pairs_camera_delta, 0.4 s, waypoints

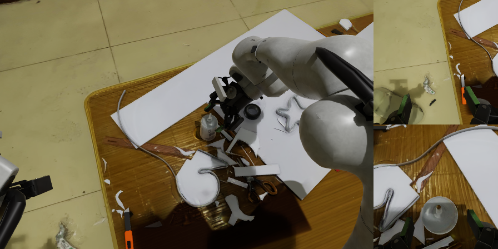R 85 -11 991, -64 59 50, -37 -80 47, 88. L -330 130 569, -13 7 99, 96 -25 14, 88. Camera 936, 0 -51 -86

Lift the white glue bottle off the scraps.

R: position x=-8 y=+7 z=+7 rotation rx=+0.4 ry=+0.0 rz=+0.3 grip=-44
